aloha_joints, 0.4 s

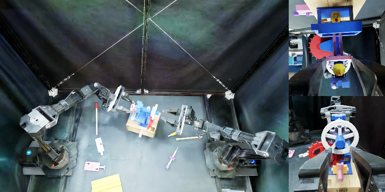R joints -39 -17 59 -31 -48 22, 179 -109 252, 28 96 1, 96 -28 0, 31. L joints 52 7 16 114 -61 101, 230 58 225, -25 -83 -50, 95 -30 1, 43. Camera -214 21 1231, 45 -3 -89, 0 -100 3
[0.909, 0.114, 0.273, 1.986, -1.069, 1.766, 0.72, -0.685, -0.302, 1.034, -0.537, -0.830, 0.392, 0.52]

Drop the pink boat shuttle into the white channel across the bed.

[0.905, 0.118, 0.270, 1.995, -1.066, 1.760, 0.53, -0.685, -0.302, 1.034, -0.537, -0.830, 0.392, 0.55]
